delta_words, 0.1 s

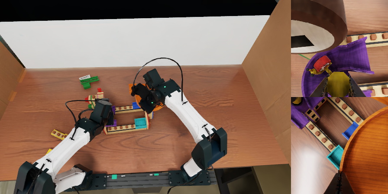R -11 724 441, -42 88 23, 54 4 84, 3. L -204 807 438, -3 73 68, 100 3 1, 23. Camera 964, 0 83 56, 100 0 0

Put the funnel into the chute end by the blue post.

R down 2 tipaway 0 close 3 L left 1 down 3 near 1 tipaway 0 close 23
